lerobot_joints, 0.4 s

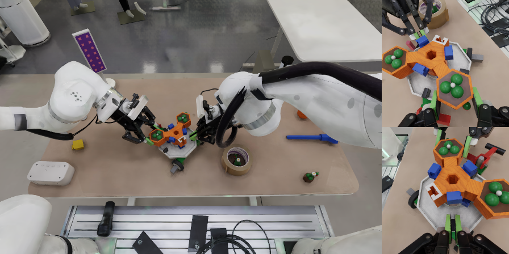R joints 15 -2 22 -139 73 142 -113, 379 1 84, -5 71 -70, 100 7 0, 9. L joints -92 -37 74 -146 -14 135 100, 368 144 102, -25 -67 -70, -94 35 0, 53. Camera -10 -1 721, 56 2 -83, 0 -100 -2
{"right_j1.pos": 15.3, "right_j2.pos": -2.3, "right_j3.pos": 22.3, "right_j4.pos": -138.8, "right_j5.pos": 72.7, "right_j6.pos": 141.5, "right_j7.pos": -113.2, "right_grip.pos": 10, "left_j1.pos": -91.8, "left_j2.pos": -37.2, "left_j3.pos": 74.1, "left_j4.pos": -146.0, "left_j5.pos": -14.0, "left_j6.pos": 135.2, "left_j7.pos": 100.2, "left_grip.pos": 61}

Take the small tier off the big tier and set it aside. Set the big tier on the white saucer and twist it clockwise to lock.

{"right_j1.pos": 15.0, "right_j2.pos": -1.5, "right_j3.pos": 21.9, "right_j4.pos": -137.8, "right_j5.pos": 70.7, "right_j6.pos": 140.0, "right_j7.pos": -113.5, "right_grip.pos": 0, "left_j1.pos": -95.7, "left_j2.pos": -36.4, "left_j3.pos": 77.7, "left_j4.pos": -142.5, "left_j5.pos": -13.1, "left_j6.pos": 131.4, "left_j7.pos": 102.6, "left_grip.pos": 15}
